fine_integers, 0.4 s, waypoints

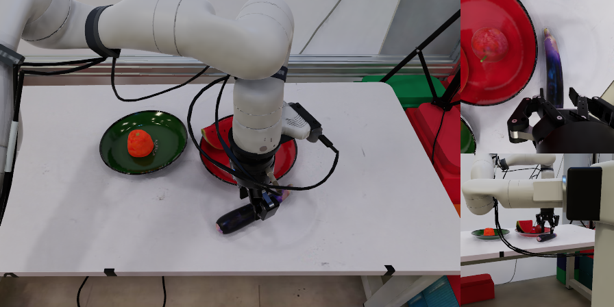R 450 -70 49, 2 -1 -100, -51 -86 0, 56. Camera 131 -217 627, 55 34 -76, 51 -86 -2
44987,-6974,4948,30229,-8237,285,5571

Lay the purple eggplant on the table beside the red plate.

44981,-7013,7489,30195,-8366,260,8874
